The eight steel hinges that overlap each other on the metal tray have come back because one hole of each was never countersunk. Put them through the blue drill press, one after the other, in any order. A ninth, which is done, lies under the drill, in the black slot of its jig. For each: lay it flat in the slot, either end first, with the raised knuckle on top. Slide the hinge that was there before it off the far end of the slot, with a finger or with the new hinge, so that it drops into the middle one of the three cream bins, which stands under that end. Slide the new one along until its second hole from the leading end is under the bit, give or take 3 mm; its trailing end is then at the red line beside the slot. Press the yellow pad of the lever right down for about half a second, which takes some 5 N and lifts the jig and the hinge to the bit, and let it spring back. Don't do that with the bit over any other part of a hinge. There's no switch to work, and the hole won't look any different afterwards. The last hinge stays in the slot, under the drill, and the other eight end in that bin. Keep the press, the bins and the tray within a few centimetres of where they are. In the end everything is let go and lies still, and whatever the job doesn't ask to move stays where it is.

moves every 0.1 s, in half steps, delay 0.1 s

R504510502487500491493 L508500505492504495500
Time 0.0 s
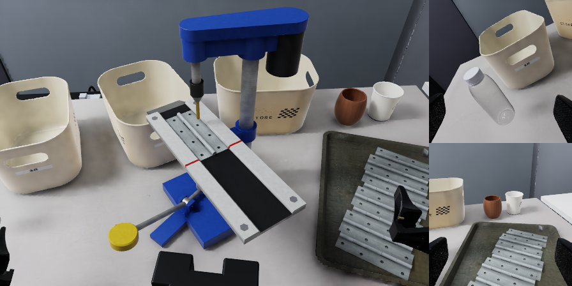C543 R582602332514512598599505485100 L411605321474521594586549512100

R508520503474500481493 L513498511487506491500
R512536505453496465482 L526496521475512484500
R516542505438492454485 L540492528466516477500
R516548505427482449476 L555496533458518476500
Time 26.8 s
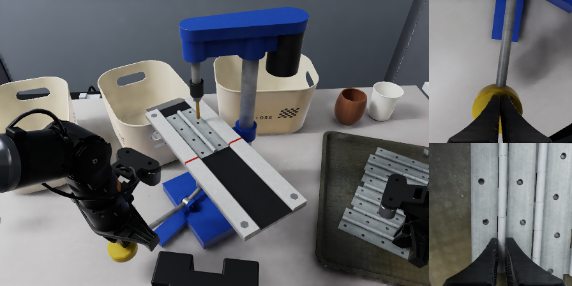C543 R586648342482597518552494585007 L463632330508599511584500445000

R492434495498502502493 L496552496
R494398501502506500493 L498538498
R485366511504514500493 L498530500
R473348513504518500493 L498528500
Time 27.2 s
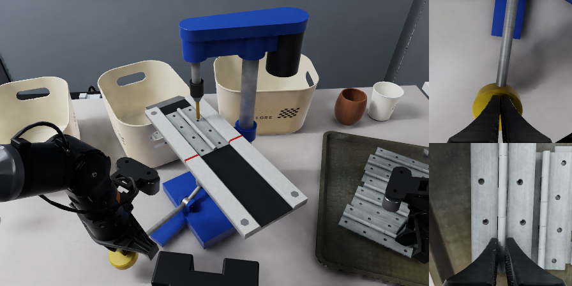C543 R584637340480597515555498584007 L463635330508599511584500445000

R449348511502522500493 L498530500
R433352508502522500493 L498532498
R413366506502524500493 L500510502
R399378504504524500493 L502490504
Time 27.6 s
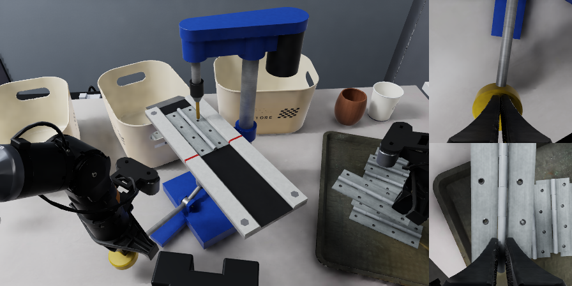C543 R572615342480597516563500577007 L463635330508599511584499445000

R383396503508526503493 L507468509
R375408502512528505493 L511446515
R368426497510528505493 L514442517
R364438495510530505493 L516446520
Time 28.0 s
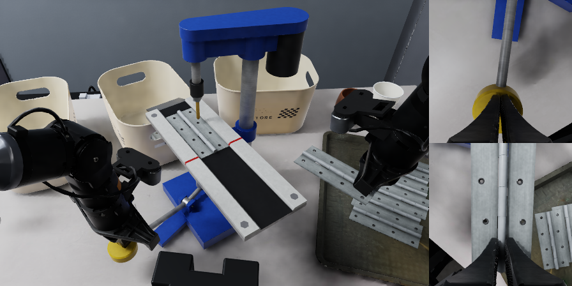C543 R551604341481597517572502569007 L464627331507599510584499445000

R361454485508530503493 L513466515
R359468481506530501493 L509480511
R376478476506526503493 L505492507
R392484476508522505493 L505496507
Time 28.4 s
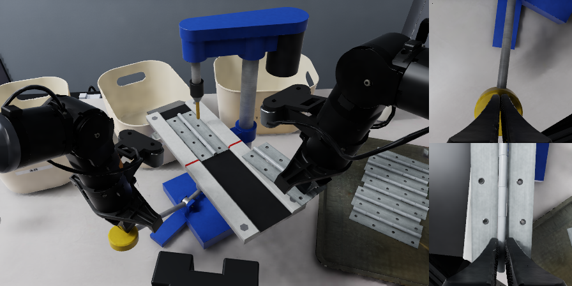C543 R527602336486597518581501559007 L465623333507599510584499445000

R421484481510514505493 L506498505
R441482488511508507493 L506498505
R464478501511504507493 L505498507
R479476508509502507493 L505498507
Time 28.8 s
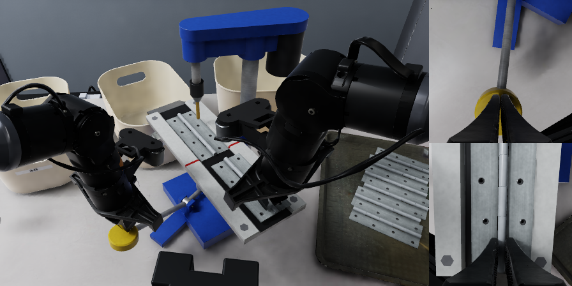C543 R518604331488597519584499555007 L465623333507599510584499445000

R487474513509500507493 L506500505
R489470515509500507493
R489470515509500507493
R491470515509500507493
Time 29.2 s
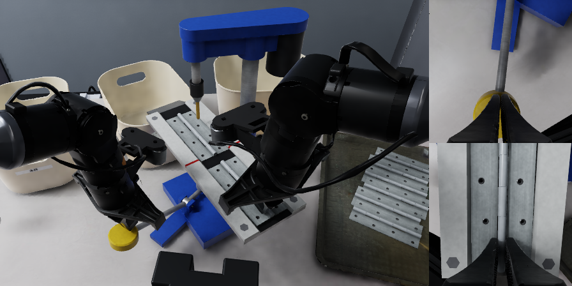C543 R517603331488597520584499555007 L466623334507599510584499445000

R493476511507500507493
R497486506506500505493
R500490504
R498492502
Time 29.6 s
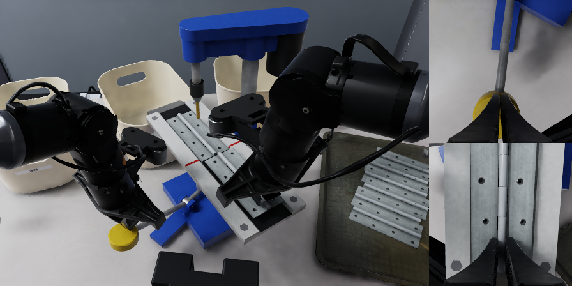C543 R516601332487597522584499555007 L466623334507599510584499445000

R498494502
hold
hold
hold
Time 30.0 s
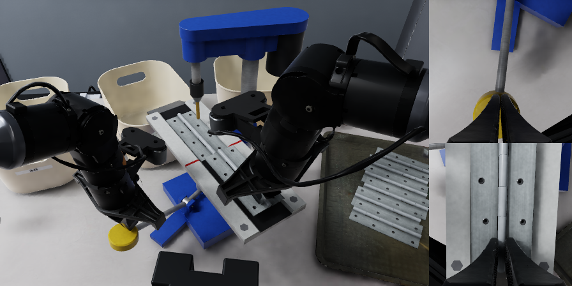C543 R516600332485596523584499555007 L466623334507599510584499445000

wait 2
R500512500498500498493
R500524500496500498493
R500534500494502495493
R502544498495502493493
R504540496496502496493
R504532496502500500493
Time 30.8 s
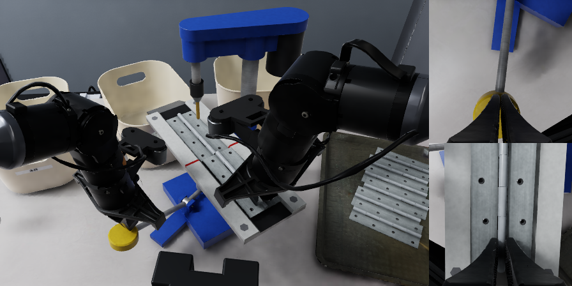C543 R516604333485596523584500554007 L466623334507599510584499445000

R506524497510500505514
R506518497517500510500
R506518497521502512496
R510516497525502514490
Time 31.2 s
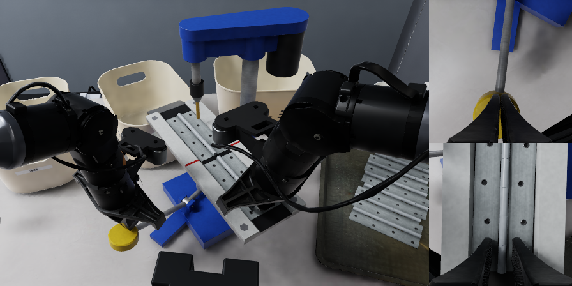C543 R515605333479592533584500554012 L466623334507599510584499445000

R510516497521502512500
R511516495517502510500
R510516497510502503500
R510514497
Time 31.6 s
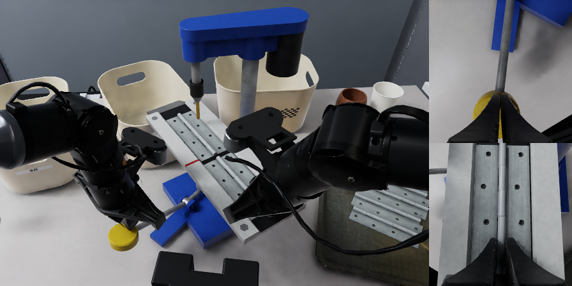C543 R516604333471585544584501554008 L466623334507599510584499445000

R508514497498500496491
R509512495497500494491
R506514501497500494493
R504512504497500494493
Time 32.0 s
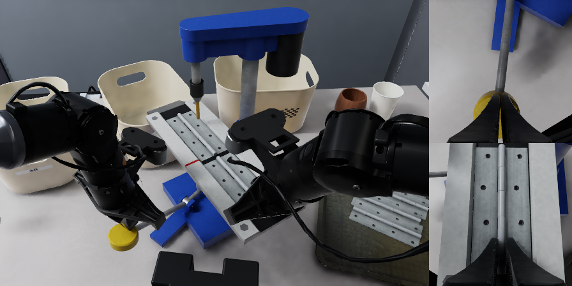C543 R516604333471585545584500554007 L466623334507599510584499445000

R495512516497500494493
R487512527495500493493
R478512540494500495493
R472512546494500495494
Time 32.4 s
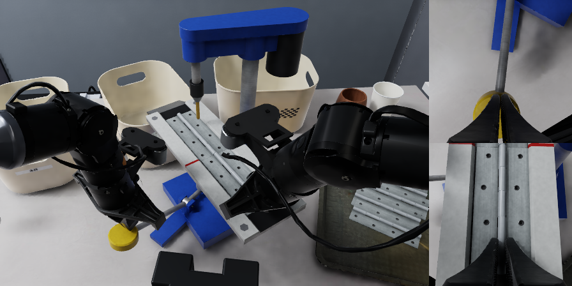C543 R514604337472585544584500554007 L466623334507599510584499445000

R467512555496500496493
R462512561
R462512565
R462510565
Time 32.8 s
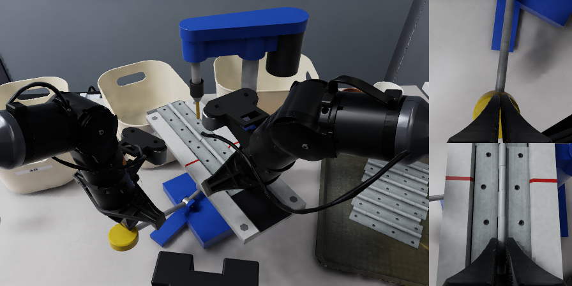C543 R506604348473586544584499554007 L466623334507599510584499445000

R462512563
R462512561
R467510555
R471508550
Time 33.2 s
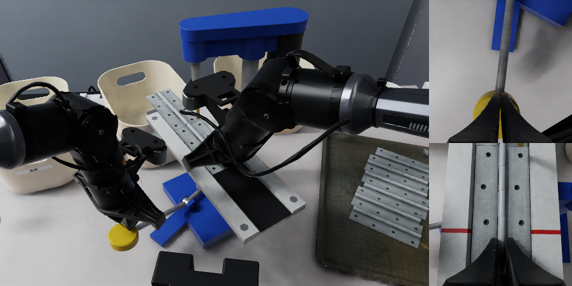C543 R500604357473585544584499554007 L466623334507599510584499445000

R480506536494500497494
R488506525494500497494
R497508512494500497494
R502510504494502495494
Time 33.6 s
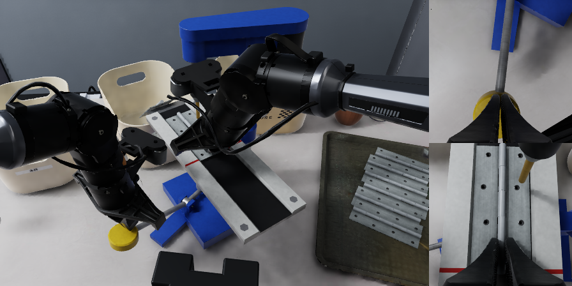C543 R497603363472585544584499554007 L466623334507599510584499445000

R504512500494502495494
R504512498494502497494
R504512498
R504512498
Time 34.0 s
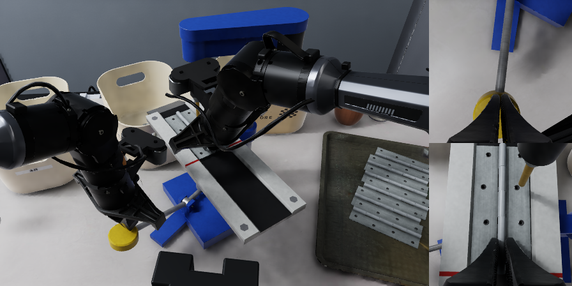C543 R497604363473586543584499554007 L466623334507599510584499445000

R504510498
R504508498
R504508498
R502508498
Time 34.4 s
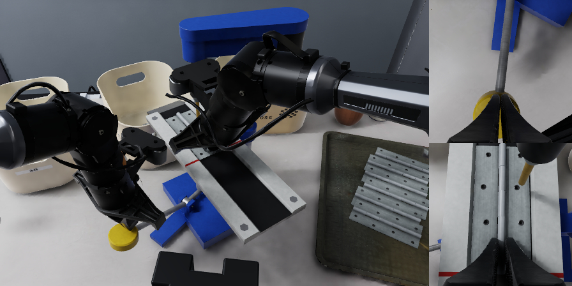C543 R497604363473586543584500554007 L466623334507599510584499445000

R502506498
R502506498
R502506498
R502506498
R502506498
R502506498
R502504498
R502504498
R502504498
R502504500
R502504500
R502504500
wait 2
R502498500500500498524
R502494500500500498524
R507486489500500500517
R512480479
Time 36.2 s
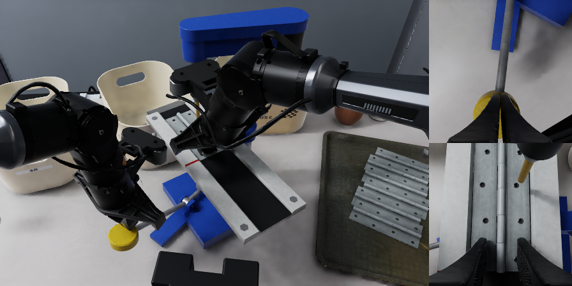C543 R497604362474587542584499554030 L466623334507599510584499445000

R535470453
R555458429
R588456422502490500500
R613456428500482498500
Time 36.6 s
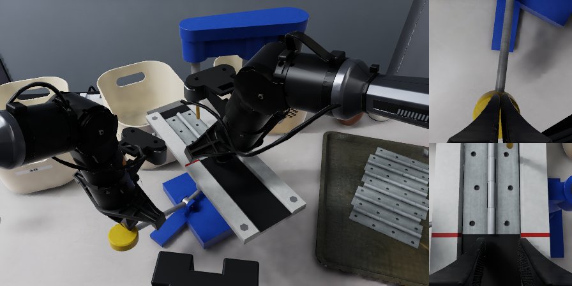C543 R507602353477589540585498553030 L466623334507599510584499445000

R633472450498476496500
R644486467499474494500
R646502486499474494500
R645510496501472492500
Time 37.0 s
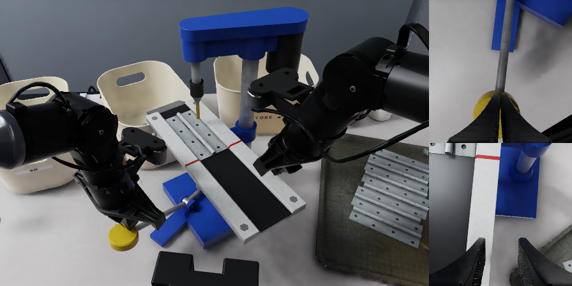C543 R536601347477592531578498563030 L466623334507599510584499445000

R642522503501472492500
R640530507501472492500
R636544511501472492500
R633552513501470490500
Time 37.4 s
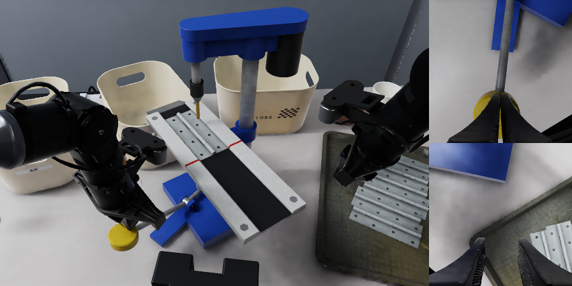C543 R558607347477594525571498571030 L466623334507599510584499445000

R627570512501470490500
R625580512499472488500
R615596511501474488500
R611604515501476486500
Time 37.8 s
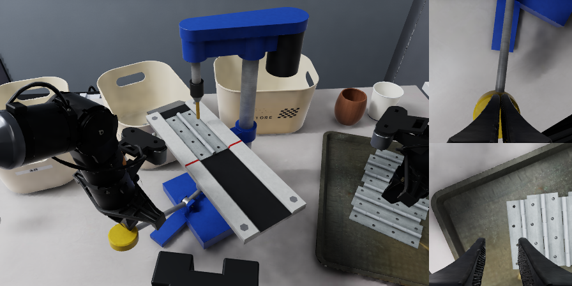C543 R579621347478596516560500580030 L466623334507599510584499445000

R587608514505480488500
R569604513507486489500
R543588512509492491500
R527572513509496493500
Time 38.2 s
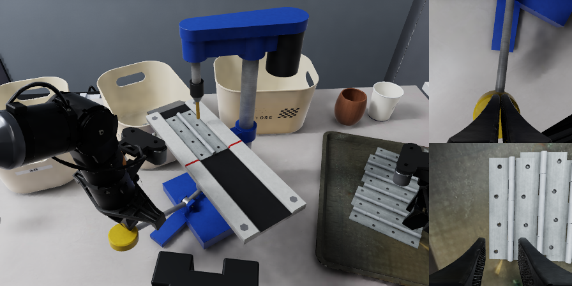C543 R590640347479597513553500585030 L466623334507599510584499445000

R517550514509498495500
R511534511507498495500
R509520511507498495500
R507512511507500495500
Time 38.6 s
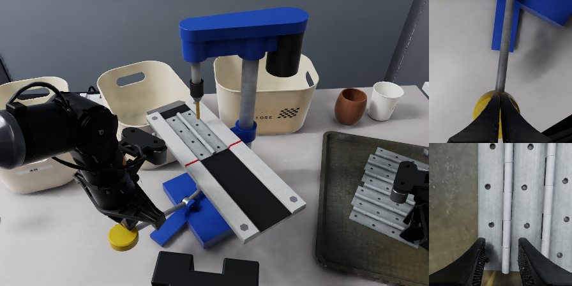C543 R591648348479597514552499585030 L466623334507599510584499445000

R505508509507500495500
R505504509505500494500
R505504507505500494500
R505504507505500494500
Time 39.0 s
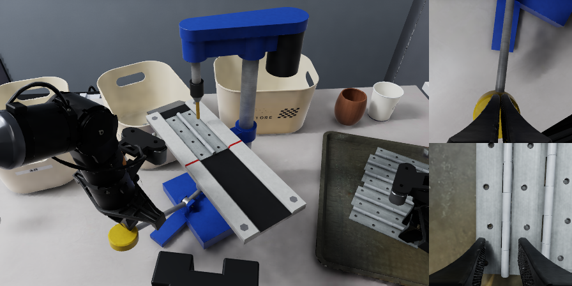C543 R591648348479597515553499585030 L466623334507599510584499445000

R506504505503498494500
R506504505503498494500
R506504505503498494500
R506504505503500494500
R506504505
R506504505
R506504505
R506502505
R506504503
R506504503
R506502505
R507502507502500496491 L496508496
R509502509502500496491 L493518491
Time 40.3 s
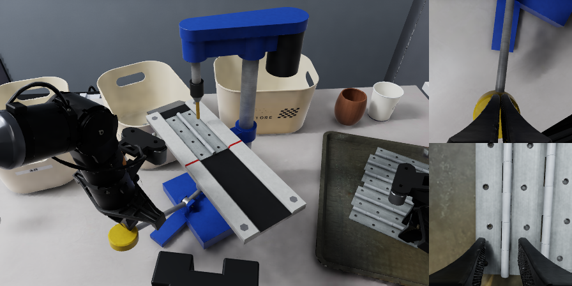C543 R592648348480597516553497585026 L466623334507599510584499445000

R507502507502498498485 L487538485
R504502504500498498488 L486552483
R502502500498498500483 L485558487
R502502498498500500487 L485568487
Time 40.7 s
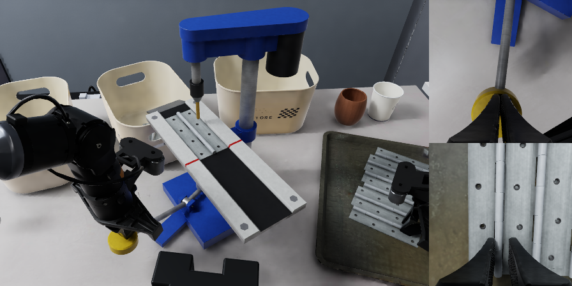C543 R592648350481597517552495585007 L464628331507599510584500445000

R500484498498498500493 L487568489
R502468500500496500493 L489564491
R496430500500502502493 L491552493
R492392501502506500493 L492538495
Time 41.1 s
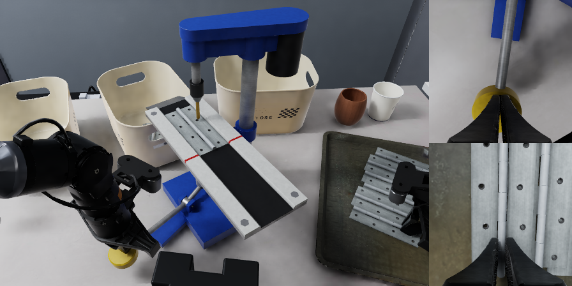C543 R592646348480597515552498585007 L463635330508599511584500445000

R476356504502514500493 L494530497
R460340500502518500493 L494528497
R430344495500520502493 L494530497
R410352492500522502493 L494532497
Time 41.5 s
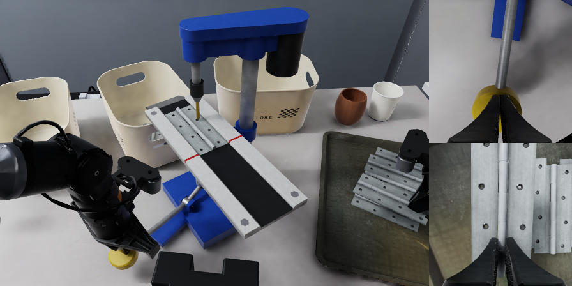C543 R586624349481597517560498580007 L463635330508599511584500445000

R389370487504522504493 L496512500
R377384486505524507493 L498492502
R365404481507524507493 L503468506
R357418478507526507493 L507446513
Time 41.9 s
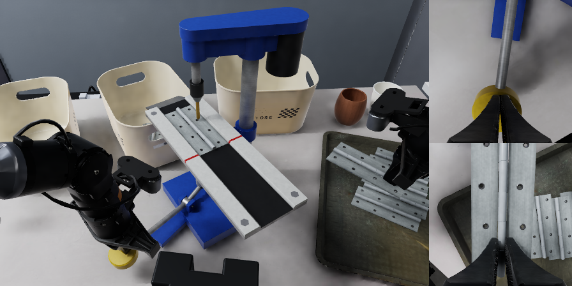C543 R566607348480596518568500573007 L464633330507599510584500445000

R352436472506526503493 L511442515
R352448470504528502493 L512446517
R353462462504528500493 L509466513
R353472458504528500493 L505480507
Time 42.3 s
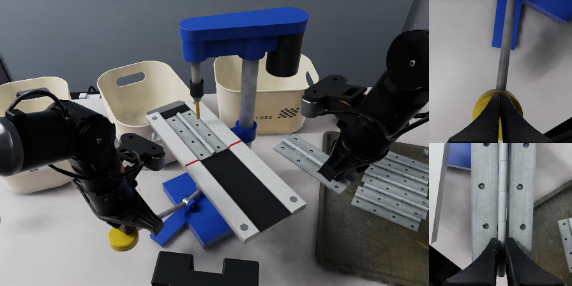C543 R540601342482596519577501564007 L466623334507599510584500445000

R371484458504526500493 L502492502
R387490459506522503493
R421490468506514505493
R442488478508508505493
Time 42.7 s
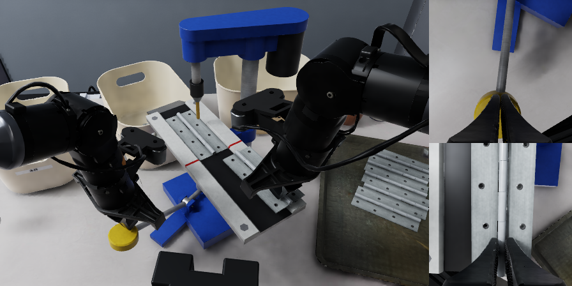C543 R520603333487597519583500555007 L466623334507599510584500445000

R467482493510504505493
R482478502510502505493
R489476507509502507493
R491476509507500507493
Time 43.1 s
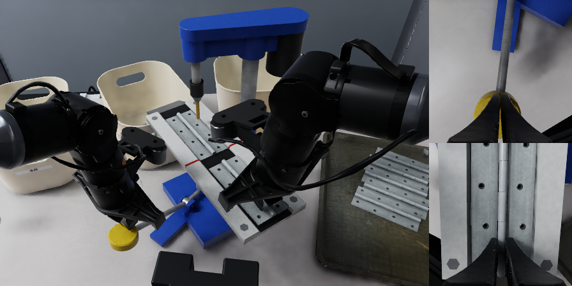C543 R517603331488597520584499554007 L466622334507599510584500445000

R493476509507500507493
R493476509509498507493
R493480507508500505493
R495484506506500505493
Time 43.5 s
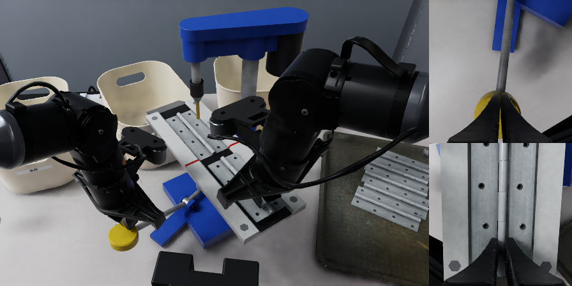C543 R517602332487597522584499554007 L466622334507599510584500445000

R498488504
R500492500
hold
hold
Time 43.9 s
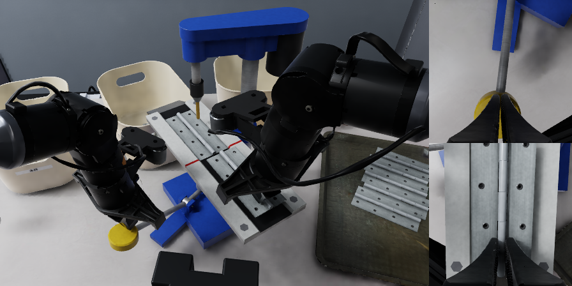C543 R516600333486596523584499554007 L466622334507599510584500445000

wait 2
R500514500498500500493
R500526500496500500493
R500536498494500499493
R502542496492500497493
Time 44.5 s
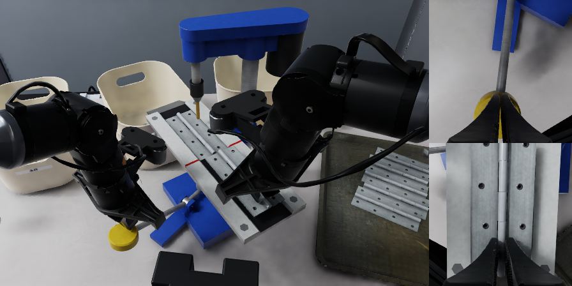C543 R516602333484596524584500554007 L466622334507599510584500445000

R502538496496500500493
R502532496500500502493
R502524496509500507514
R502518496519502512500
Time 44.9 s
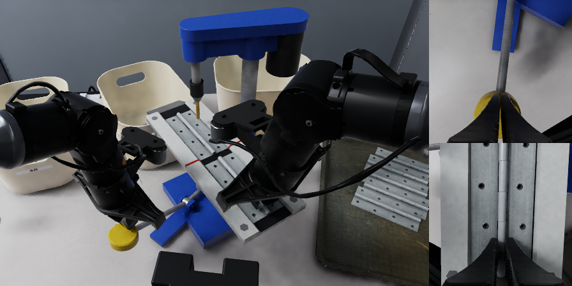C543 R516604333482595526584501554010 L466622334507599510584500445000

R504518496525502512496
R510516499529502513490
R510516499525502512500
R508516497521502510500
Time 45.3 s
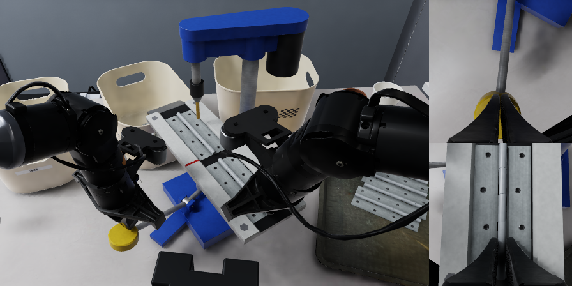C543 R516604333473587541584501554008 L466622334507599510584500445000

R508516497512502503500
R508514499
R510514497500500496492
R508512497498500496492
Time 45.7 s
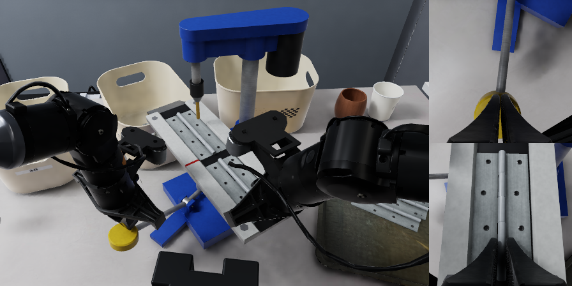C543 R516604333470583547584500554007 L466622334507599510584500445000

R506512503498500496493
R501512506496500496493
R494512518496500496493
R485512529
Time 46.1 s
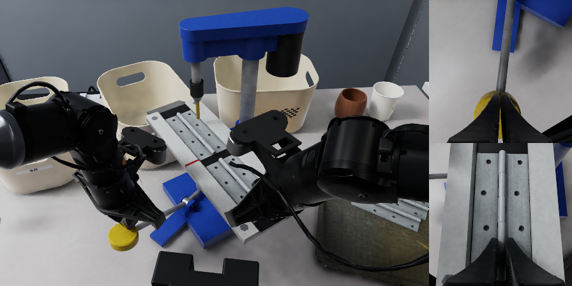C543 R516604334470583547584500554007 L466622334507599510584500445000

R476512542496500496493
R469510549496500496493
R464510559
R462510563
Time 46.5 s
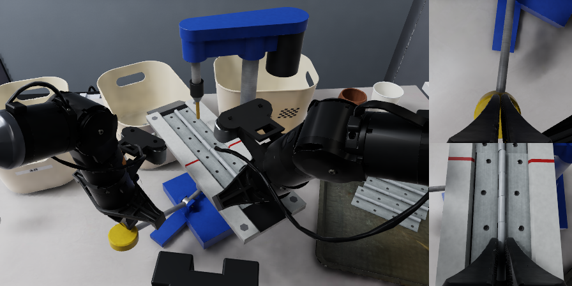C543 R510604343471584546584499554007 L466622334507599510584500445000

R460510566
R458510566
R458510566
R460512564
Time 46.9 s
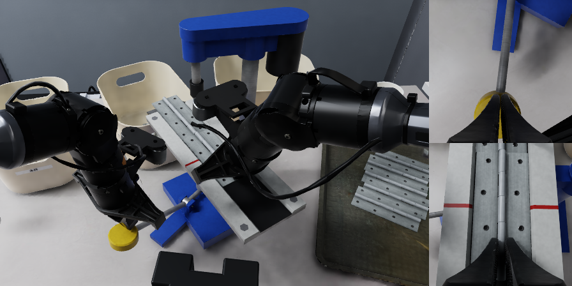C543 R503604352472584546584499554007 L466622334507599510584500445000

R464510557
R469508551
R478506538
R485506527
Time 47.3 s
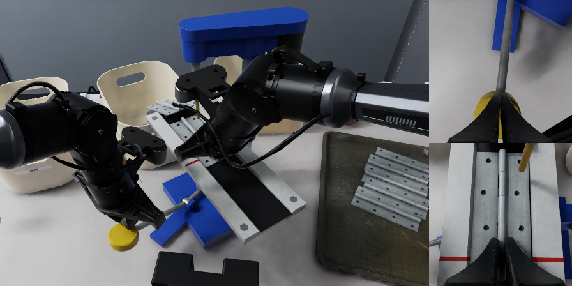C543 R497604362471584546584499554007 L466622334507599510584500445000

R495506514
R499508506
R502510502
R504512500
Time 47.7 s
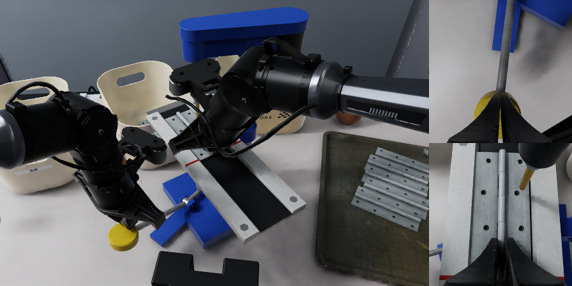C543 R496603363471584546584499554007 L466622334507599510584500445000

R504512500
R504512500
R504510500
R502506498
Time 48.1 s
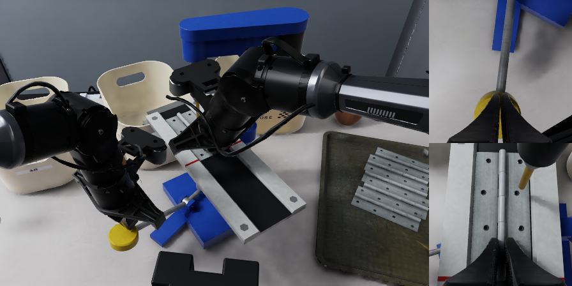C543 R496604364471584546584499554007 L466622334507599510584500445000

R502506498
R502506498
R502504498
R502504498
R502504498
R502504498
R502504498
R502504500
R502504500
R502504498
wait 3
R502498500498500498525
R502494500498500498525
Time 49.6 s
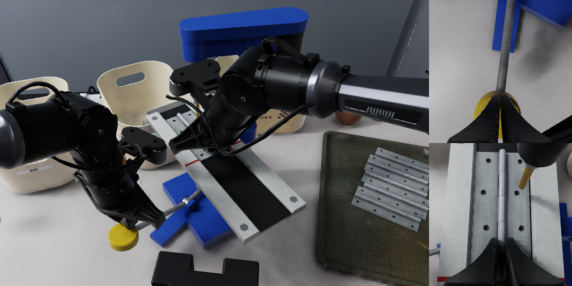C543 R497604363472585545584499554021 L466622334507599510584500445000

R507488489500500500516
R512482481
R537470453
R559460429
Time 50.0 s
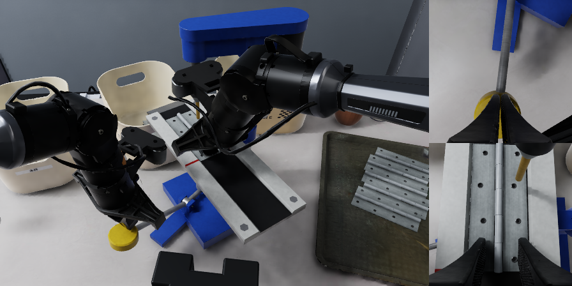C543 R500604361474586544585499553030 L466622334507599510584500445000

R596460425500492498500
R623464433498484496500
R647482458497478492500
R655494477495476491500
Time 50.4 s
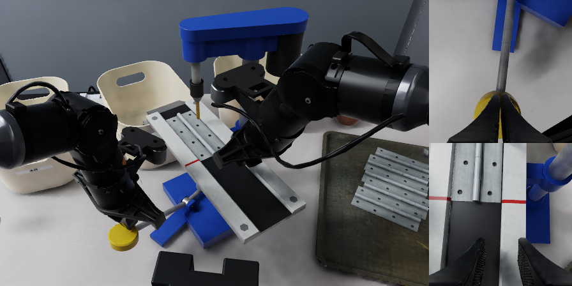C543 R519598350474588540582498558030 L466622334507599510584500445000

R655510495495474491500
R654518507497474492500
R649530514497472492500
R647536520497472490500
